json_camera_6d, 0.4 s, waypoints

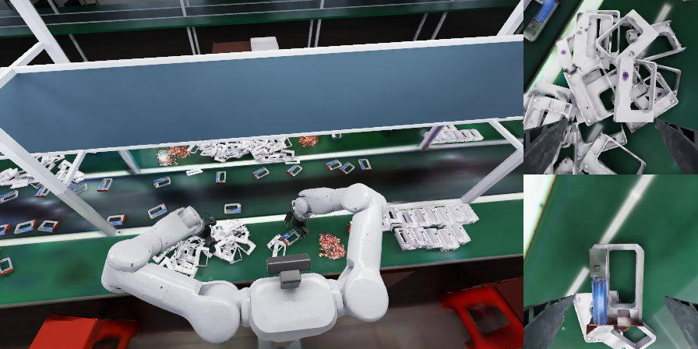R 165 303 1233, -16 73 66, 63 59 -50, 81. L -245 309 1155, 24 48 84, 57 63 -52, 82. Camera 1224, -2 -62 -78
{"right": {"position": [0.165, 0.303, 1.233], "rotation": [0.756, -0.342, 0.558, 0.635, 0.591, -0.498], "gripper": 0.081}, "left": {"position": [-0.245, 0.309, 1.155], "rotation": [0.783, -0.611, 0.121, 0.573, 0.632, -0.522], "gripper": 0.082}}

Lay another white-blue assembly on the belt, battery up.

{"right": {"position": [0.163, 0.310, 1.238], "rotation": [0.755, -0.338, 0.562, 0.635, 0.591, -0.498], "gripper": 0.082}, "left": {"position": [-0.245, 0.309, 1.155], "rotation": [0.782, -0.611, 0.122, 0.574, 0.631, -0.522], "gripper": 0.083}}
